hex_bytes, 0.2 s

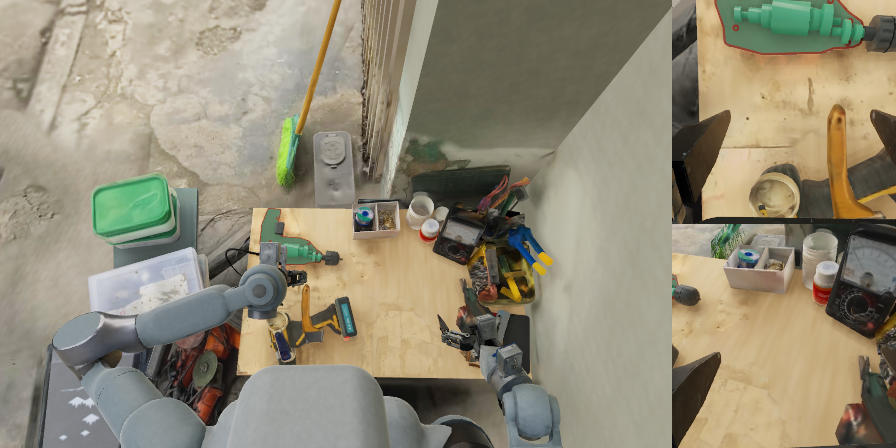R 298 1100 249, -25 57 79, 96 1 30, 101. L -134 1156 353, 3 92 38, 100 -2 -3, 88. Camera 1326, 0 92 39, 100 0 0

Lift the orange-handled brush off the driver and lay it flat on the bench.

8008008008008008000005CE9A481D85B7A8726728
